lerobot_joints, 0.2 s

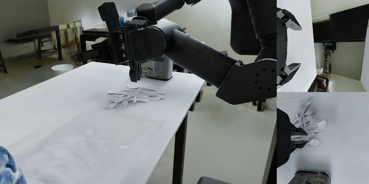R joints -71 -26 99 -89 -151 17 -70, 394 -31 60, 1 0 -100, -4 -100 0, 20. L joints 19 10 2 -135 9 38 -5, 454 213 201, 94 -17 -30, -17 -99 1, 107. Camera -50 860 392, 40 -84 -37, -90 -44 0
{"right_j1.pos": -70.5, "right_j2.pos": -25.6, "right_j3.pos": 98.6, "right_j4.pos": -89.0, "right_j5.pos": -151.1, "right_j6.pos": 17.3, "right_j7.pos": -70.4, "right_grip.pos": 19, "left_j1.pos": 18.7, "left_j2.pos": 9.8, "left_j3.pos": 2.1, "left_j4.pos": -135.0, "left_j5.pos": 8.7, "left_j6.pos": 38.4, "left_j7.pos": -4.7, "left_grip.pos": 100}

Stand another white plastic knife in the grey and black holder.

{"right_j1.pos": -71.0, "right_j2.pos": -24.1, "right_j3.pos": 98.7, "right_j4.pos": -85.6, "right_j5.pos": -150.9, "right_j6.pos": 19.4, "right_j7.pos": -69.1, "right_grip.pos": 19, "left_j1.pos": 18.7, "left_j2.pos": 9.8, "left_j3.pos": 2.1, "left_j4.pos": -135.0, "left_j5.pos": 8.7, "left_j6.pos": 38.4, "left_j7.pos": -4.7, "left_grip.pos": 100}
